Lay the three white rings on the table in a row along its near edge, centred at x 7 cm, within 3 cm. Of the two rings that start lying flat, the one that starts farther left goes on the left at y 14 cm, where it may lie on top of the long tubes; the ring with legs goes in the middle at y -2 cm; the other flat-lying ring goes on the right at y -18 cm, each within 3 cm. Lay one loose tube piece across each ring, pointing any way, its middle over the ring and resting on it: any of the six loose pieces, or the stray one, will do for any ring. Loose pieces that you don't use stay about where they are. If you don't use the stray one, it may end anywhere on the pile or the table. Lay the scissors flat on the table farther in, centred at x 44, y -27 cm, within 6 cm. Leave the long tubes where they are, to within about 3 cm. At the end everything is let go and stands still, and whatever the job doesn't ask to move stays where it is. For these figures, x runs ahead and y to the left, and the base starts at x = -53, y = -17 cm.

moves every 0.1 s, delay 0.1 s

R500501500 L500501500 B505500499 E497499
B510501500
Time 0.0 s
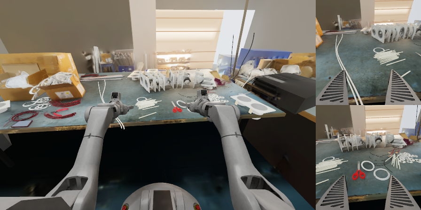C530 R558607441495542591600504504119e551589285 L441612440497546589600501503119e436589284 E500530

B515501500
B518501500
B520501500
B521501500
B521501500
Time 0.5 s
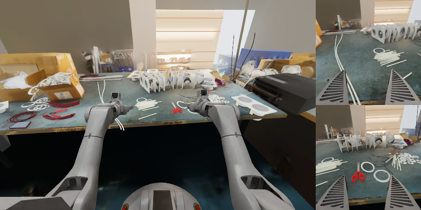C530 R558611443494542591600504505119e552594287 L441617442496546589600501504119e438594285 E500530

B521502500
B521502500
B521502500
B522502500
B522502500
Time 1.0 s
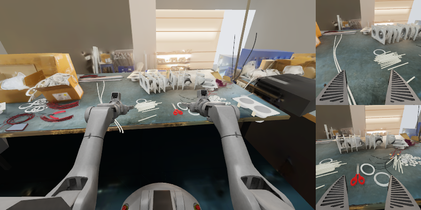C530 R559607439494542591600504504119e554590282 L443613438496546589600501503119e439590281 E500530

B522502500
B522502500
B521502500
B521502500
B521502500
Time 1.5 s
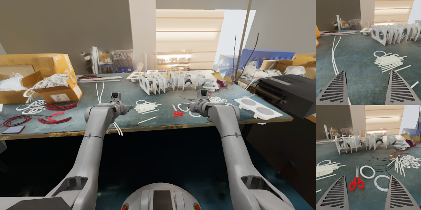C530 R557608443494542591600504504119e552591286 L441614441496546589600501503119e437591285 E500530

B521502500
B521502500
B521503500
B521503500
B521503500
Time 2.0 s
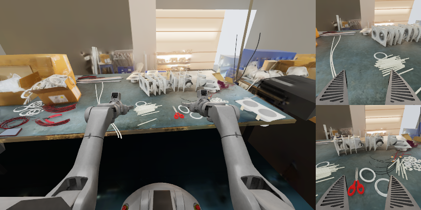C530 R551611440495542591600504504119e545593284 L435616439497546589600501503119e431593283 E500530

B522502500
B522502500
B522502500
B522502500
B521502500
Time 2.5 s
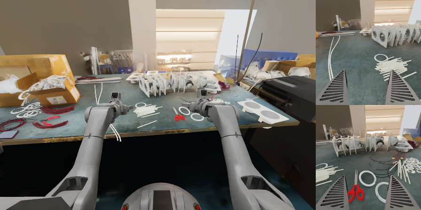C531 R558610441495542591600504503119e551593284 L441616441497546589600501502119e436593284 E500530

B521502500
B521502500
B521502500
B521502500
B521502500
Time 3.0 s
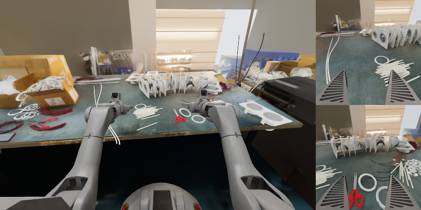C531 R556609441494542591600504504119e550592284 L440615439496546589600501503119e436592283 E500530

B521503500
B521503500
B522503500
B522502500
B522502500
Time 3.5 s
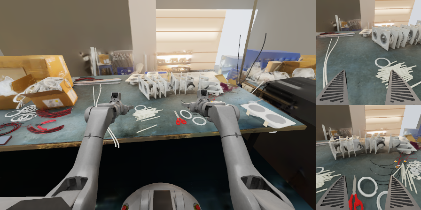C530 R558609441495542591600504504119e551592284 L441615440497546589600501503119e437592283 E500530

B521502500
B521502500
B521502500
B521502500
B522502500
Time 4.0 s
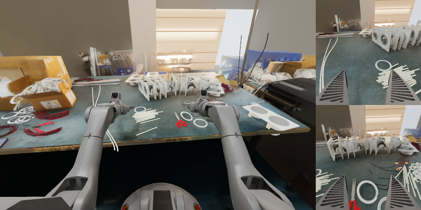C530 R557609441494542591600504505119e553592284 L441615438496546589600501504119e439592282 E500530

B522502499
B522502500
B521503500
B521503500
B521503500
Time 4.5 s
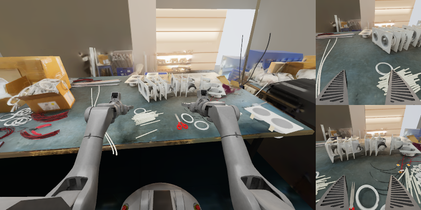C531 R554609438494542591600504505119e549591281 L438614436496546589600501504119e434591280 E500530

B521502500
B521502500
B521502500
B521502500
B522502500
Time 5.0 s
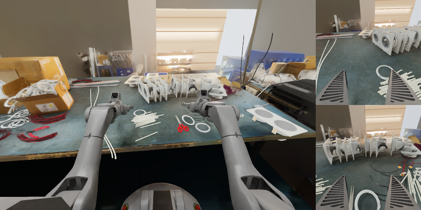C530 R557608441495542591600504504119e551591285 L440614440497546589600501503119e436591284 E500530

B522502500
B522502500
B521502500
B521502500
B521502500
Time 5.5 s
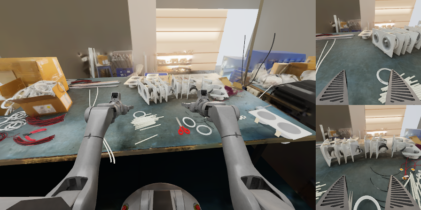C530 R558608442494542591600504504119e552590286 L441613441497546589600501503119e437590285 E500530

B521503500
B521503500
B522503500
B522502500
B522502500
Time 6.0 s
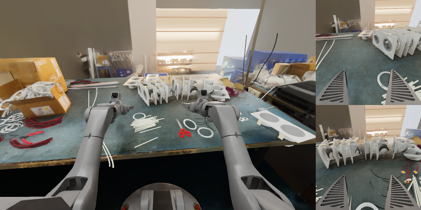C530 R558604444494542591600504504119e552587287 L442610442496546589600501503119e438587286 E500530

B521502500
B521502500
B521502500
B521502500
B521502500
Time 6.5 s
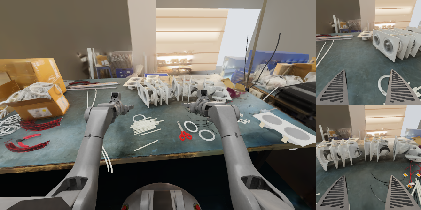C530 R556608443494542591600504504119e550591286 L440614442497546589600501503119e436591285 E500530

B521502500
B522502500
B522503500
B522503500
B521503500
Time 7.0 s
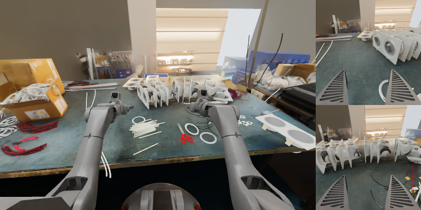C530 R554608442493542591600504506119e550591285 L438614439495546589600501505119e436591283 E500530

B521502500
B521502500
B521502500
B521502500
B522502500
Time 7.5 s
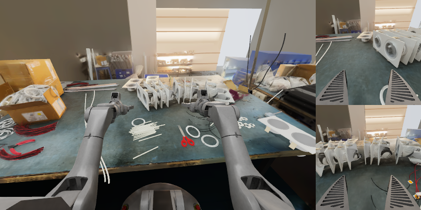C530 R556609441494542591600504505119e551591284 L440614439496546589600501504119e437591283 E500530

B521502500
B522502500
B521502500
B522502500
B521502500
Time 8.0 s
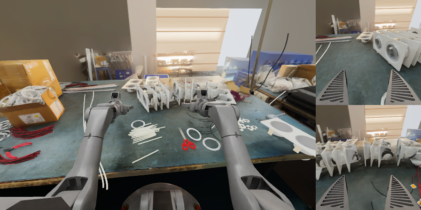C530 R555608442495542591600504504119e550591285 L439614441497546589600501503119e435591284 E500530

B522503500
B521503500
B521503500
B521502500
B521502500
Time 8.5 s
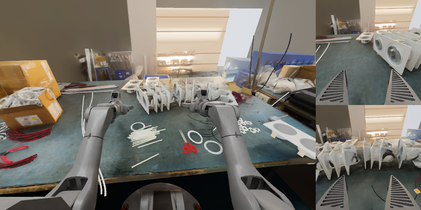C531 R556611440496542591600504503119e547593284 L440616441498546589600501502119e433593285 E500530

B522502500
B522502500
B522502500
B521502500
B521502500
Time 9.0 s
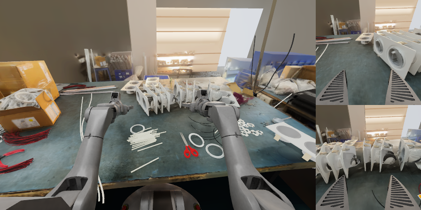C530 R554609440495542591600504504119e548592283 L438615439497546589600501503119e433592282 E500530

B521502500
B521502500
B522503500
B517502500
B512502500
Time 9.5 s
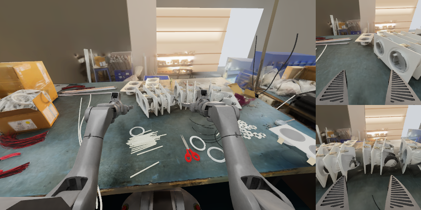C531 R555611440494542591600504505119e550593283 L439616438496546589600501504119e435593282 E500530

B507502500
hold
hold
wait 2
R498503490 L503506494494504500500
R497506480499499500500 L506512488488508499500
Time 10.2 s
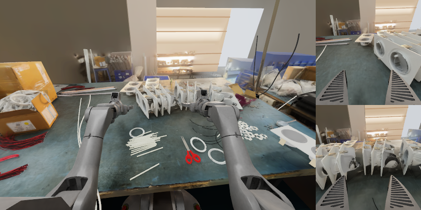C531 R557612440495542591600504504119e551596283 L441619439498547588600501502119e435595284 E500530

R495512472 L505514484484509500478
R494513470498498499500 L504514483484508501478
R494515469498498499495 L504515482483506501474
R495514469499498499495 L502517479481504501484
R496510481 L502509490489502501493
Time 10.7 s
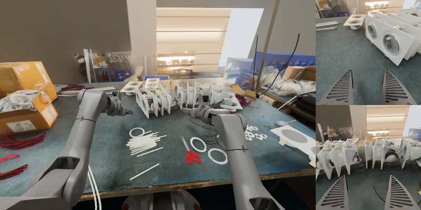C531 R556616427494542590600503506116e551601272 L447626431510568573599499488082e426585294 E500530

R496510481499498500500 L492514484485498503484e457453522
R494509475 L491518478480496504483e465443530
R494513470498498499493 L492518473477494504475e479440536
R493513469498498499493 L491517471475491504484e493442539
R494513469498498500494 L490514470475488504482e507448539
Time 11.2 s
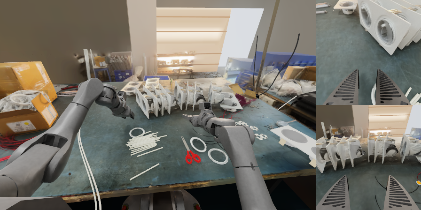C531 R554619415492543590600502508109e552604260 L452633425509582557599497488046e416569304 E500530

R494514469 L493511471476487503490e507436539
R494513469498498499495 L498506475478487502500e503408539
R493512469 L485503478479483502500e514402537
R494513469499498499495 L475498480479480502500e532415534
R495513469 L474493483480478502500e552432530
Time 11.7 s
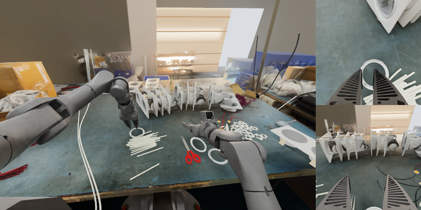C531 R551624400490545589599502511101e553605245 L459642410504596527600496498031e420544318 E500530

R495512469498498500495 L479485499489484502500e541455519
R495512469498498499500 L493480512499494501500e520477507
R496512469 L502493503
R495512469499498499500 L501498500
R496512469
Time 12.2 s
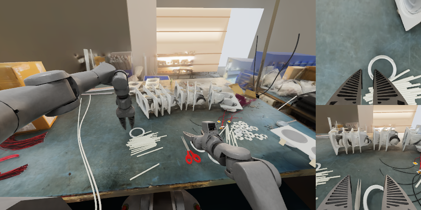C531 R549629384487546588599501514095e555603228 L453639408499599514599499515031e433527325 E500530

R495512469499498499500 Le501491501
R495512469498498499500 Le502489501
R495511469 L500494506
R497507481 L502498502
R498507482499499500500
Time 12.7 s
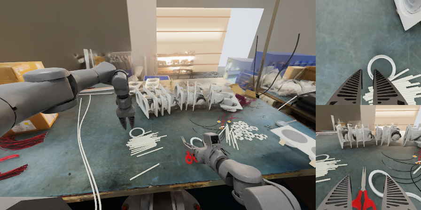C531 R547633371486547587599501516095e556599214 L453639407499599514599499515031e433525326 E500530

R498505481 Le503490501
R498506481499498499500 Le504488501
R499505489 L501495505
R500503491
R500503491 L499502499
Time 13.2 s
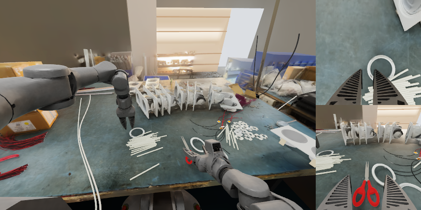C531 R545635364484548586598501518095e557596207 L454639407499599514599499515031e435523326 E500530

R500503490 L499502499e504491501
R499503492 Le505490501
R499502493 L502496504
R499502493
R499502493 L499502499
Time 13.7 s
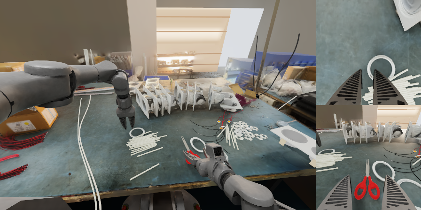C531 R545636360484548586598500518095e558593203 L454639408499599514599499515031e436522326 E500530

R498502494499499500500 L498502499
R499501496 Le502493500
R500502498 Le501493500
R501502499 L500498502
R501502500
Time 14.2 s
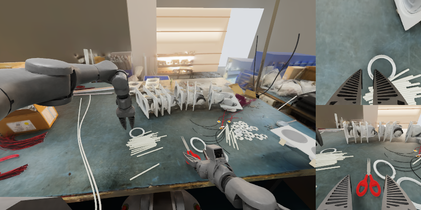C531 R545636358483549586598501519095e558592201 L454639407499599514599499515031e437521326 E500530

R501502499 L498502499
R501502499 L498502499
hold
hold
hold
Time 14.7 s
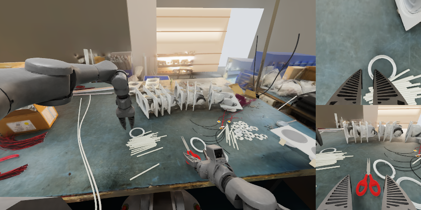C531 R545636358483549586598500519095e558592201 L453639407499599514599499515031e437521326 E500530

L503510499500492500500
L506519498501485500500
R501511502 L501522497500490500500
R501521504500500499500 L498520498499497500500
R501519505 L498514499
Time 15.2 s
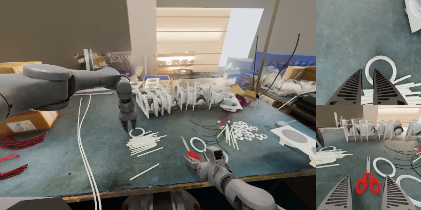C531 R545640358483550585598501519095e558592201 L455645407498599514596498528031e435524326 E500530

R500514505 L499511497
R499509504 L498507499500500501494
R499506503 L498505499500500501494
R498502503 L498504500500500501490
R498500503 L497504500500500501493e505498501
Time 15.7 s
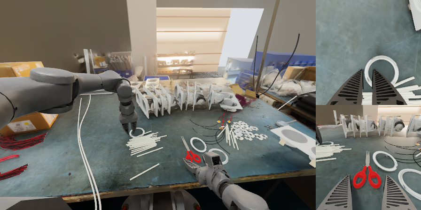C531 R546647358484550585598500519095e558593202 L455649407498599514596498528024e437526326 E500530

R498499503501500500460 L498503500500500500478
R498499502501500500460 L499499502500500500481
R499500501501500500460 L499500501500500500485
R499500501500500500460 L500501499500501500485
R499500501500500500460 L500501499500501500485
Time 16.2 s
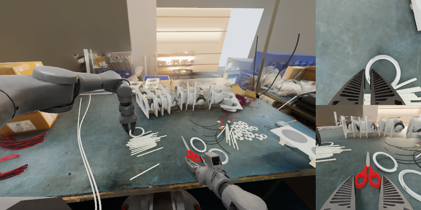C531 R546647359484549586598500519073e558593202 L455650407497599514596499528015e439526327 E500530

R499500501500500500460 L498500501
R499498501 L495500504
R499497501 L491500506
R499494501 L491501505
R499491501 L491501505
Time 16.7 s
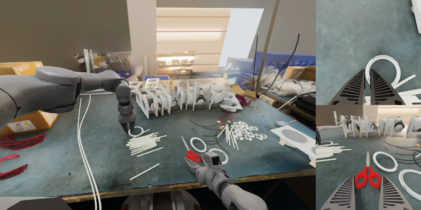C531 R545647359484549586598500519073e558593202 L452649409497599515596498528015e440526327 E500530

R500487502 L489498501
R500486501 L488496496
R500483501 L484489491
R500482501 L479482489
R500486501 L482481492
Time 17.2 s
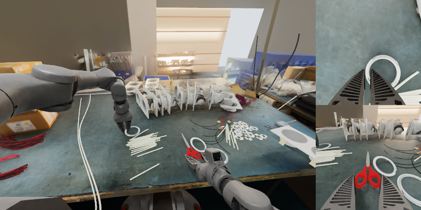C531 R545641359484549586598500519073e558593202 L446647407497599514596499526015e437524326 E500530

R501491501 L488486494
R501493501 L494490495
R501494501 L495492496
R501495501 L496493497
R501495501 L497494497
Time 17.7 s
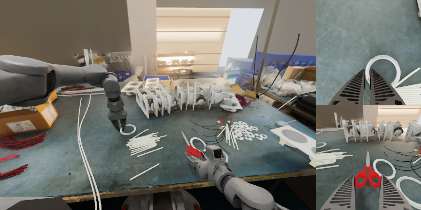C531 R545637359483549586598500519073e558593202 L441641404497599514596499527015e425519323 E500530

R501495501 L498494497e498490499
R501495502 L497494497e498489499
R501496502 L500491501
R501496502 L501496500
R501496502
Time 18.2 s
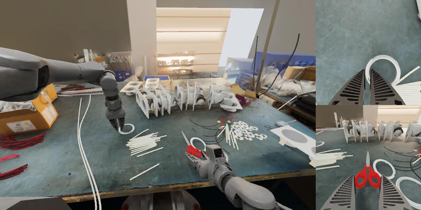C531 R545636358483549585598500519073e558593202 L440638403497599514596499527015e423516322 E500530

R501497502
R501497502
R501497502
R501498502
R501498502
R501499501
hold
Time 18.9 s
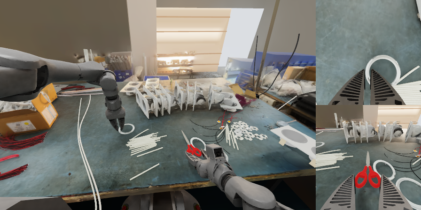C531 R545636359483549586598500519073e558593202 L440638403497599514596499527015e422515322 E500530

hold
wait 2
R499500511500496500490 L497500491500507500490
R498500523500493500490 L494500481500514500490
R497499531500491500490 L492500476499518500490
R496498533500490500490 L492499476499519500490
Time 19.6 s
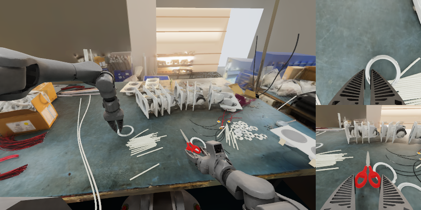C531 R545636364478549584597500525073e562597209 L439639398499599515599499515015e417514320 E500530

R497498534500490500490 L492499475499519500490
R497498534501490500490 L492499474500519500490
R497498534501490500490 L493499474500519500490
R497497534501489500490 L494499475499519499490
R498495535501490499490 L493499475499519499490
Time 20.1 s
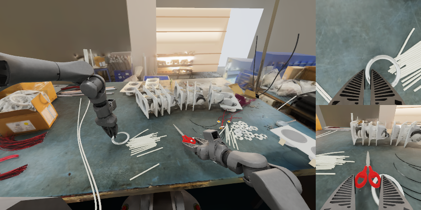C531 R543637380463549579591501542073e572603230 L435638387504599515598499480015e406510312 E500530

R499495535501490499490 L492500474499518500490
R497496535501489500490 L492500473499518500490
R497497534500490500490 L493499474499519500490
R497496535500490500490 L493499474499519500490e485491482
R496495535501490500490 L492499474499518500490e486490482
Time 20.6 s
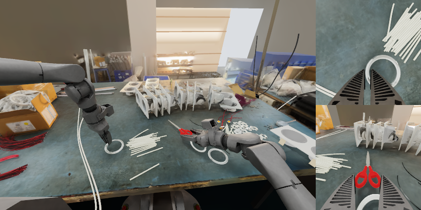C531 R542637395449549571582500558073e581603252 L431639374508599511585499448015e397509304 E500530

R498495535501490500490 L494495480501518499490
R498495534501490500490 L495496480501518499490
R500496535501490500490 L495498478500518499490
R499499535501490500490 L495498479501519499490
R501505533501492500490 L495499479501519499490
